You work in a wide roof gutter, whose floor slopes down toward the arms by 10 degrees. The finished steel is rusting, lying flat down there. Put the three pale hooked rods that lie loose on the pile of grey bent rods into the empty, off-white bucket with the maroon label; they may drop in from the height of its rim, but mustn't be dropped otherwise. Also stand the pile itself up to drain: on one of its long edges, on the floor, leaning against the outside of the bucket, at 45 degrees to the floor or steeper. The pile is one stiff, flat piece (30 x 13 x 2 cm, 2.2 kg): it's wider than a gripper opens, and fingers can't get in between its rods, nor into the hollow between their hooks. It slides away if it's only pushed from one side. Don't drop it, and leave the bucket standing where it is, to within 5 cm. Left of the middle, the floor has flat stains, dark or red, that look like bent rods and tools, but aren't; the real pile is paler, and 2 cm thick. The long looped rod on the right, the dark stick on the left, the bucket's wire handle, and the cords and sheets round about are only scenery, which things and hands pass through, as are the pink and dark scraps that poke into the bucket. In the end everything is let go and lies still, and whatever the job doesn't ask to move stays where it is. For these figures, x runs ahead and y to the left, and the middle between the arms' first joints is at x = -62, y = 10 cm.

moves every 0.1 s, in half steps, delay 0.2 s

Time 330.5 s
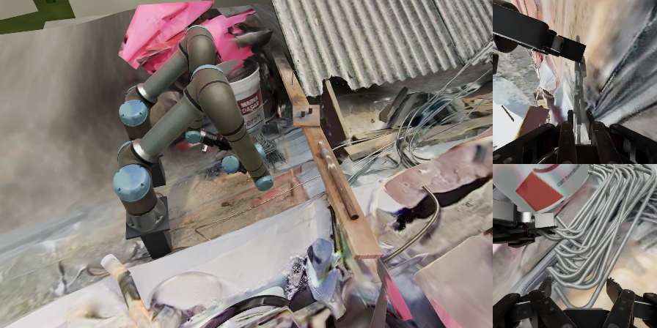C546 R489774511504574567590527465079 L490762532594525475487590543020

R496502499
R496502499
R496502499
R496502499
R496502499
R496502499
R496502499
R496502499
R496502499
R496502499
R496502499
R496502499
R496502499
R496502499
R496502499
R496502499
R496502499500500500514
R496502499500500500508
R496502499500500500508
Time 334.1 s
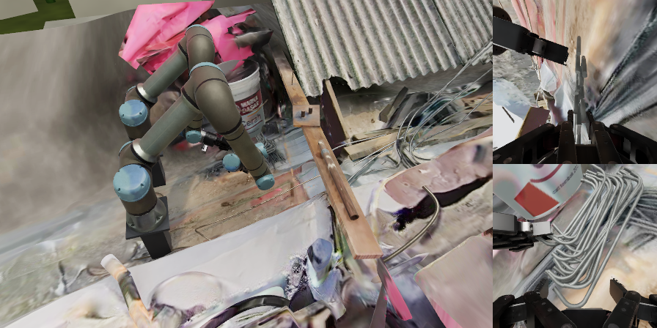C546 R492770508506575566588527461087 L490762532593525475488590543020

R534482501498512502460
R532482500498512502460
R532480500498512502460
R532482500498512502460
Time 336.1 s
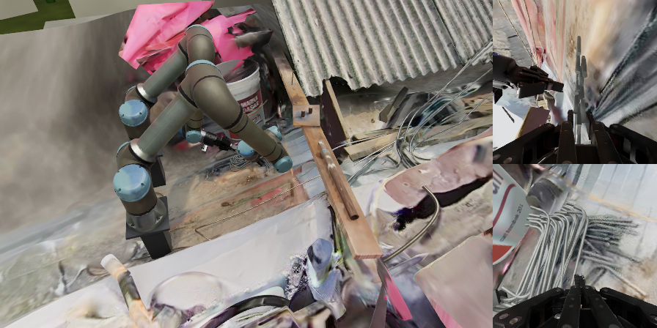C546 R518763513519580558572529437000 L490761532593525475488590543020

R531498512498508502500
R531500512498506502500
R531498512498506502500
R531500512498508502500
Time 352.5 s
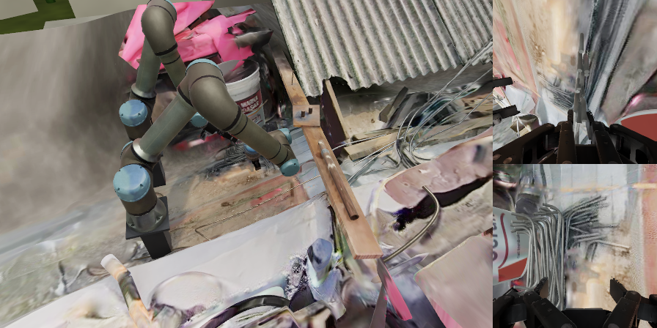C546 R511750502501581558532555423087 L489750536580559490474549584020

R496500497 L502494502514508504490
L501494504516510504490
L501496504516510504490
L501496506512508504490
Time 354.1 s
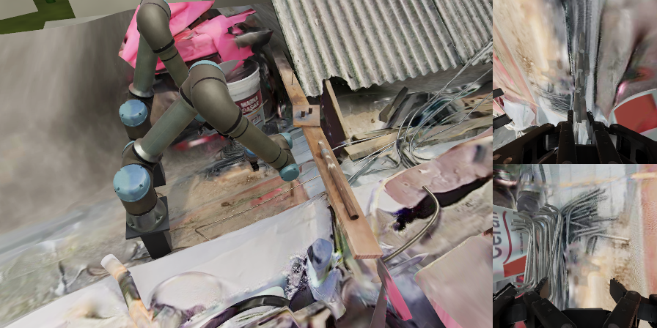C546 R510750501499580560531557424087 L486749540577563490483535592020

L488502502
L492502501
L492502501
L492502501
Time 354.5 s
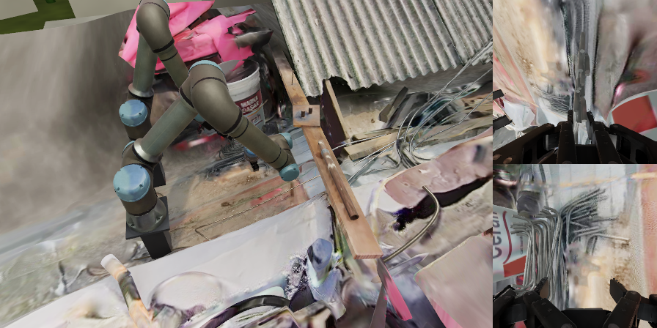C546 R510750501499580560531557424087 L484749541577563490483535592020

L492502501
L492502501
L492502501
L492502501
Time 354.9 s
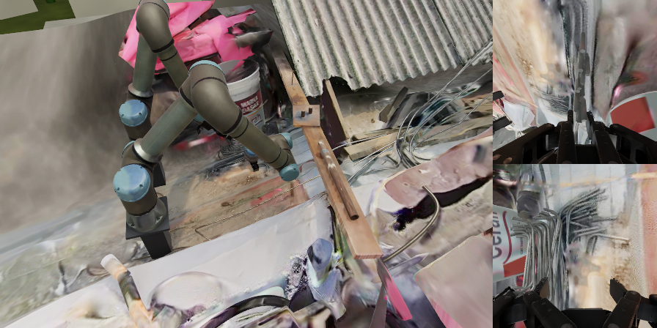C546 R510750501499580560531557424087 L483749541577563490483535592020

L494502501
L494502501
L494502501
L492502501
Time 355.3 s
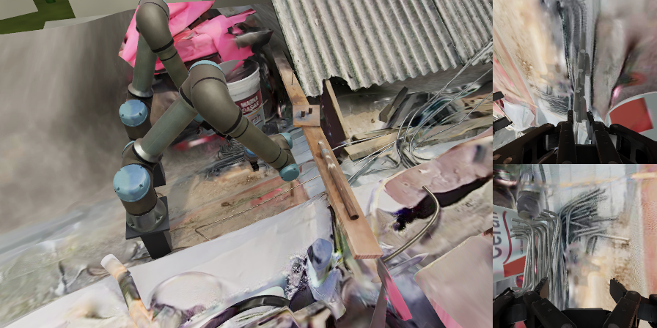C546 R510750501499580560531557424087 L482749541577563490483535592020

L492502501
L492502501
L494502501
L492502501
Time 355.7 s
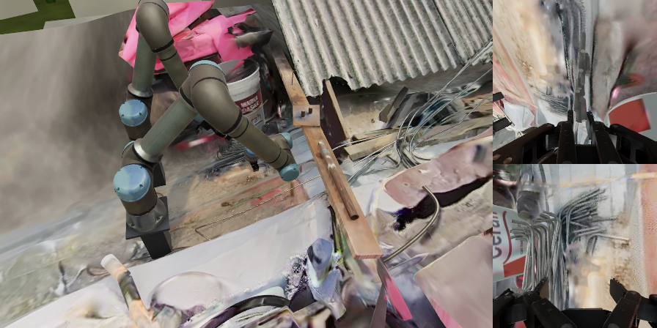C546 R510750501499580560531557424087 L481749541577563490483535592020

L494502501
L496502501
hold
hold
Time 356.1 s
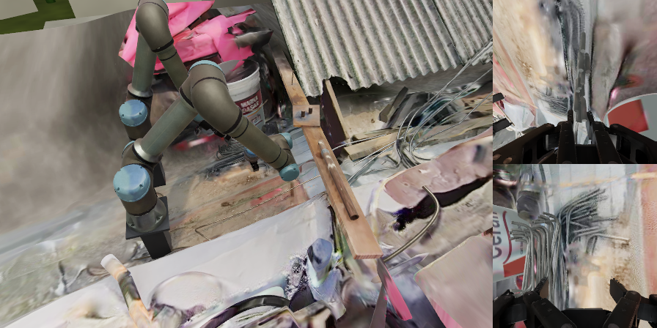C546 R510750501499580560531557424087 L481750541577563490483535592020

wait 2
L496502499
L494502501
L490502503
L490502503
L485502504
L483502504
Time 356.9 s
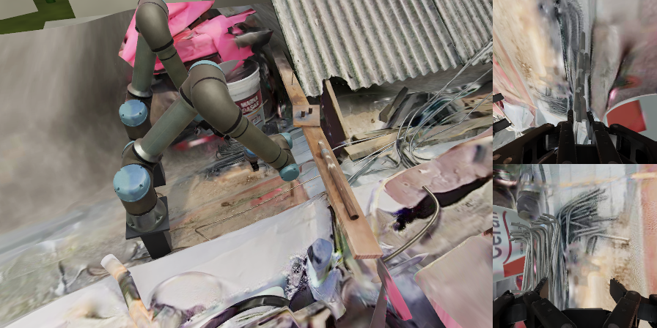C546 R510750501499580560531557424087 L480750542577564490483535592020

L481502505
L481502505
L481502507
L479502507
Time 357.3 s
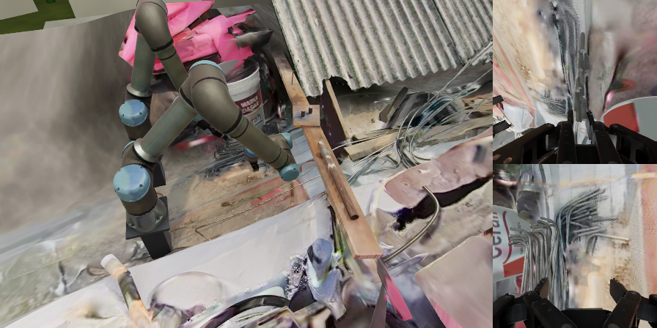C546 R510750501499580560531557424087 L477750543576564490483535592020

L481502507
L481504505
L487502504498500500490
L489502505496500499490
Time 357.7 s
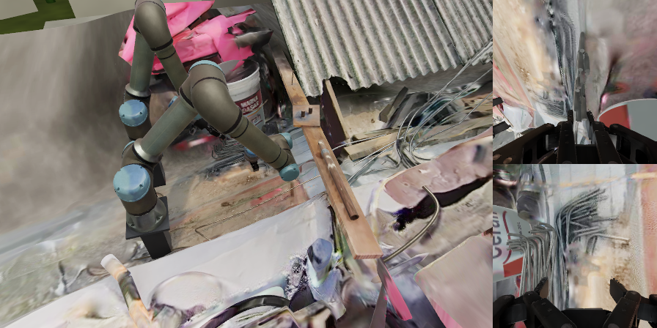C546 R510750501499580560531557424087 L473751544577564490483535592020

L489502507494500497490
L491502505
L493504505496502497490
L495504505494502499490
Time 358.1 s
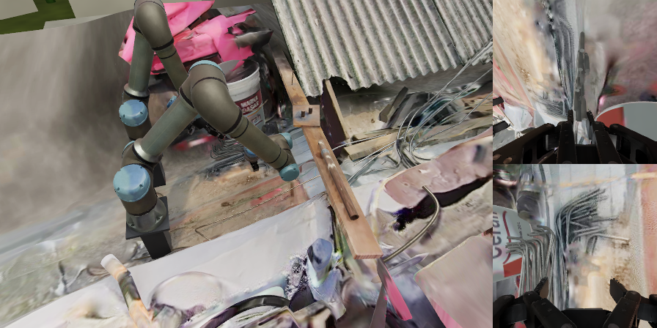C546 R510750501499580560531557424087 L471751545577562489483538591020

L495504505
L497504504494500497490
L497504504
L497504506494502497490
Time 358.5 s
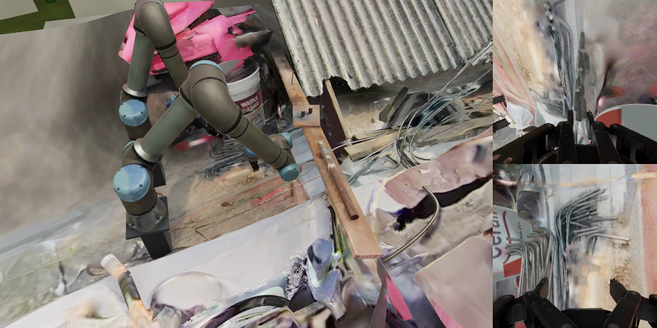C546 R510750501499580560531557424087 L470752546578562486484540590020

L499504506
L499504504494502497490
L500504502
L499502504496500497490
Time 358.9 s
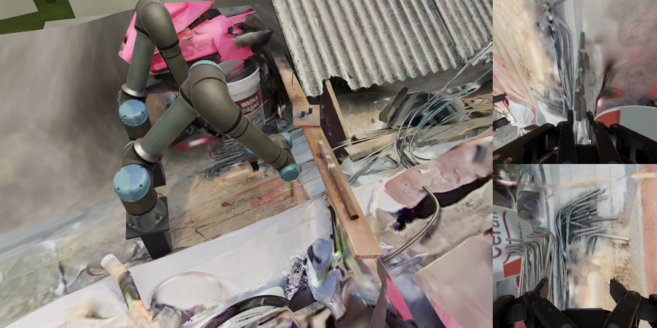C546 R510750501499580560531557424087 L470753547578560484485543589020

hold
L500502502496500497490
L500504502
L500504502496502497490
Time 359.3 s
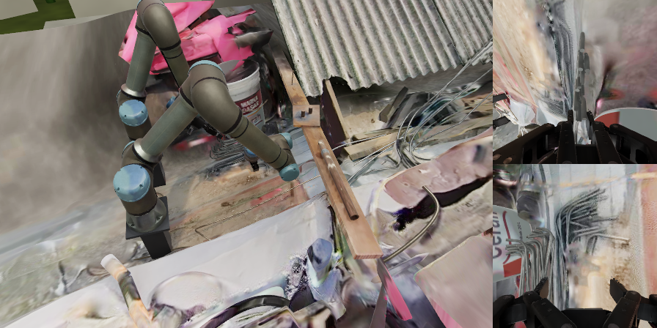C546 R510750501499580560531557424087 L469753548579559483486545588020

L502504502
L502502502
L502502502498500498490
L501502504
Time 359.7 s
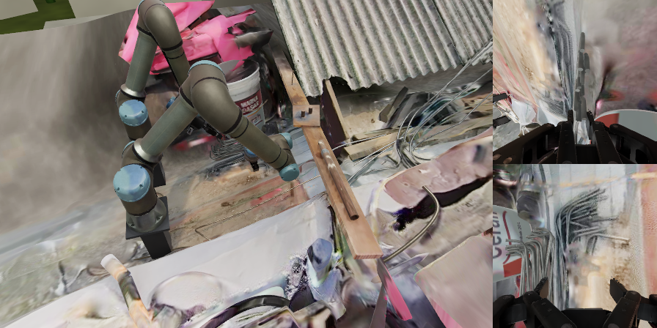C546 R510750501499580560531557424087 L469754548579558481487546588020

L501502504497500495490
hold
L502500502
L502500500
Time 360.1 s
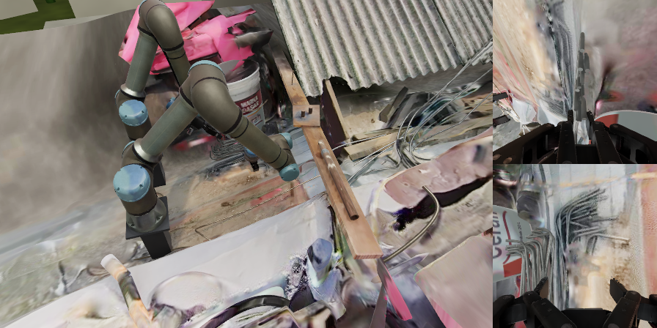C546 R510750501499580560531557424087 L469755549580557481487548587020

hold
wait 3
L502500500498500500514
L502500500498500500507
L502500500498500500507
